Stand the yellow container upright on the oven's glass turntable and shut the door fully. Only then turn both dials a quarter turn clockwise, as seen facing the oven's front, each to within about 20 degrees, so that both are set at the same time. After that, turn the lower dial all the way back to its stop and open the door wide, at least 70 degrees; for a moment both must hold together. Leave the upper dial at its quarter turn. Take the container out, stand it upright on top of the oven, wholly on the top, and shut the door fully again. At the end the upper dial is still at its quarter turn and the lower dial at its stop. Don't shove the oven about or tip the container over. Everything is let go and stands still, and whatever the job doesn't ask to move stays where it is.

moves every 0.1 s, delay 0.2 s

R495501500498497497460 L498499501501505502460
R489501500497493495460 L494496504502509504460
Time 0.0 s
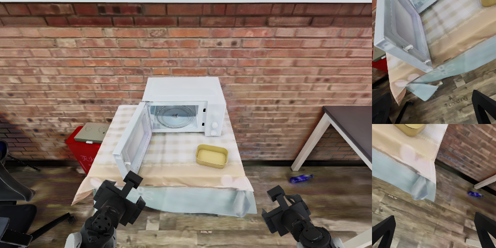C542 R578658328499564576587462533089e585644181 L452636328500561579584543467089e462648187 E500542

R482502500495487490460 L490496506503515508460e472501505
R481501502494485487480e533500520 L486496508503519511460e463500507
R477501503493482484500e536500528 L487495509504522511460
R476500505493482484500 L486494510504523512475
R472501503492481486500 L484493510504523513495
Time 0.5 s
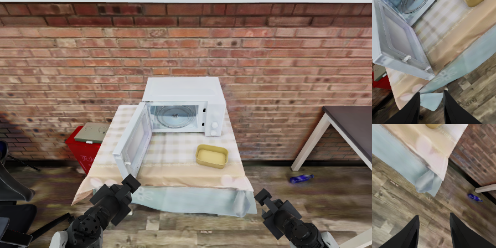C542 R570661326497573568570453554035e598643188 L451636330517559579566552447005e450647188 E500542

R479500504492480483500 L486493510504524513500
R478500506493479481500e533495550 L485492511505524512500
R474499507493479482500e522497552 L485493511505523512500
R474498507494482485500 L484493511504523512500
R476498506494483487500 L485493511504524512500
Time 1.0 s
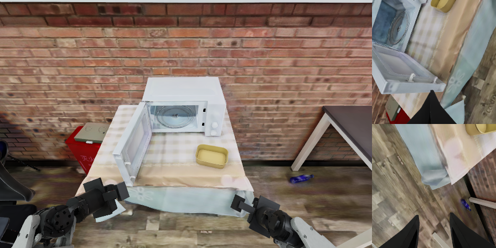C542 R558664325497583555538450578035e614641205 L446634332537559572532565431000e427643193 E500542

R486497507496486489500e496502529 L484492512505523512500
R490496508497490491500e482508515 L484491512505523512500
R489496505500496497500 L485492511505523512500
R486502495498497502500 L484491512505523512500
R496500499e477510486 L486492511504523511500
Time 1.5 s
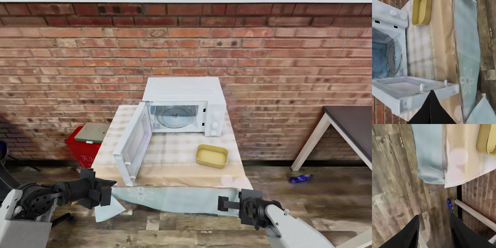C542 R550662329502588548510452587035e614641220 L441633335553564556488571431000e406635202 E500542

Re472512483 L486491511504522511500
R495500498 L487491511504516509500
R488504492498499503500 L490492509503511506500
R502499500e484506490 L495494506502505503500
R508497505e484506491 L498496504
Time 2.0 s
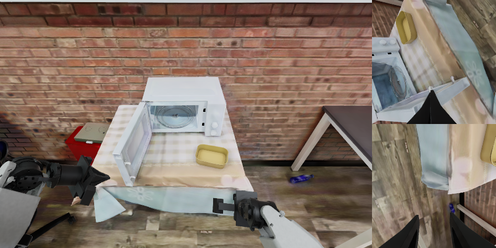C542 R546664327499589546509454589035e606645217 L435631337559571539453569445000e391625213 E500542

L499497503
R493503496 L500497503
R502500500 L500497503
R503499502 L500497503
L500498502
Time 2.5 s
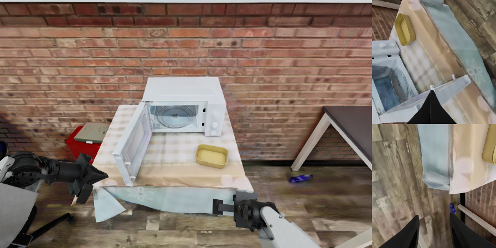C542 R547664327500589546509454588035e604646215 L435631338559571537451569447000e388623215 E500542

hold
hold
B505501500
B510502501
B515502501
B518503501
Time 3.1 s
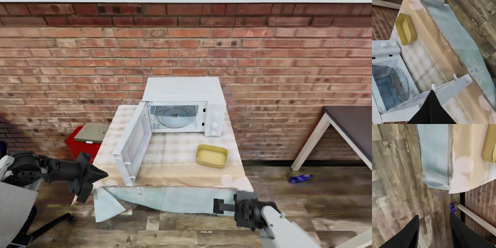C542 R547663328500589546509454588035e603646215 L435630339559571538451569447000e388623216 E500542

B520503500
B520504501
B520504501
B520504501
B520504501
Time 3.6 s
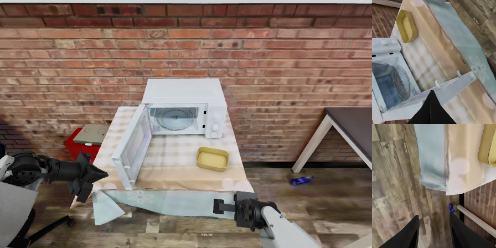C542 R547666321500589546511454588035e601648208 L435632334560571537450569448000e387626211 E500542

B520504501
B520504501
B520504501
B520504501
B520504501
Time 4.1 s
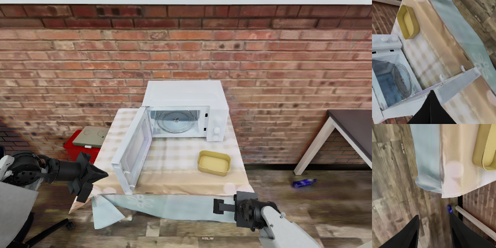C542 R544666323500589546510454588035e598649209 L431633335560571537450569448000e383626213 E500542

B520504501
B520504501
B520504501
B520504501
B520504501
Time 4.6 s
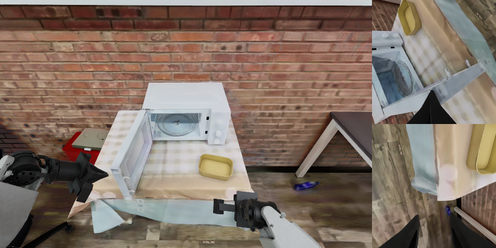C542 R547667324501589546511454588035e600650210 L435633337560571536450569448000e386627215 E500542

B520504501
B520504501
B520504501
B520504501
B520504501
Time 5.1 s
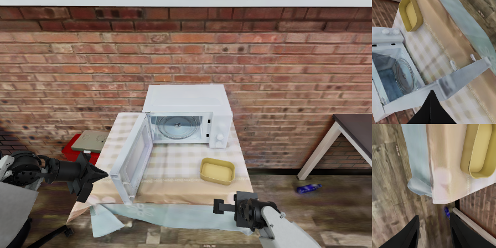C542 R548667323500589546510454588035e603649211 L435633335559571538450569447000e389627212 E500542

B520504501
B520504501
B520504501
B520504501
B520504501
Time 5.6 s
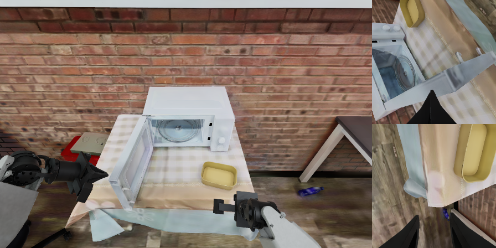C543 R548669322500589546510454588035e602651209 L435635335560571537450569448000e388628212 E500542

B520504501
B519504501
B519504501
B519504501
B520504501
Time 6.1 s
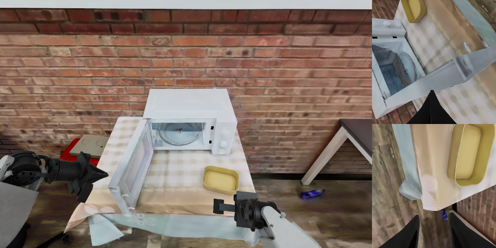C542 R548664326501589546511454588035e602647213 L435631339560571537450569448000e387624217 E500542

B520504501
B520504501
B520505501
B520505501
B520504501
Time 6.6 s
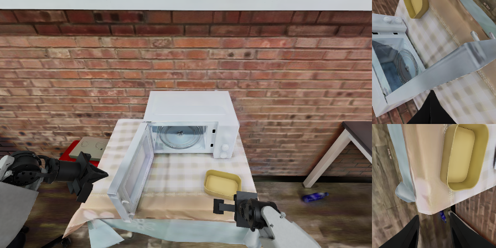C542 R548667323500589546510454588035e602650210 L435634335560571537450569448000e388627213 E500542

B520504501
B520504501
B520504501
B520504501
B520504501
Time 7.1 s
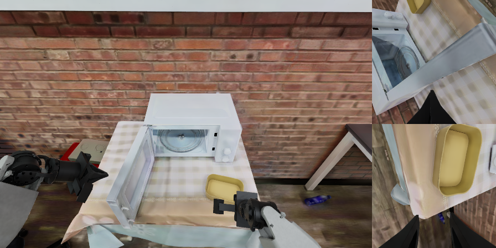C542 R550667324500589546510454588035e605650211 L437633336559571537450569447000e391627213 E500542

B520504501
B520504501
B520504501
B520504501
B520504502
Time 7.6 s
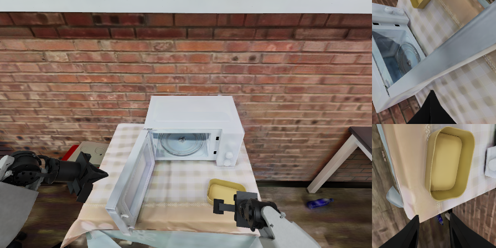C542 R547662322500589546510454588035e601645209 L434629334560571537450569448000e386622211 E500542

B520504502
B520504501
B520504501
B520504501
B520504501
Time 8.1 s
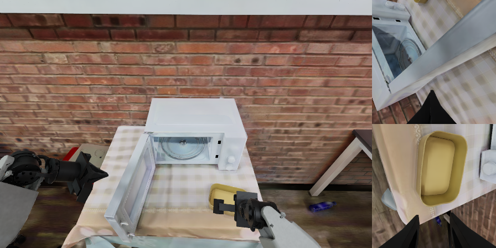C543 R554665323500589546509454588035e609647210 L441631334559571538451569447000e395625210 E500542

B520504501
B515503501
B510503501
B506502500
hold
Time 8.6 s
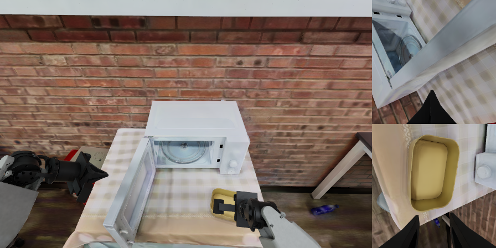C543 R550667321499589546507454588035e608650209 L437634329559571539452569446000e393627205 E500542

hold
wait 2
R499505501497503500507
R498511502493505500507
R496519506487509501505e465510514
R494521511484512501500e452512520
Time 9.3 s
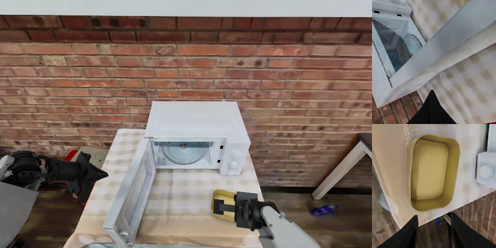C542 R548668321502591541514459590040e597649210 L435632335560571537450569448000e386625213 E500542

R490527511482514503500e445511521
R487529511482513503500
R491528508489508502500
R493527503495504501500e460504496
R496526499e467503488
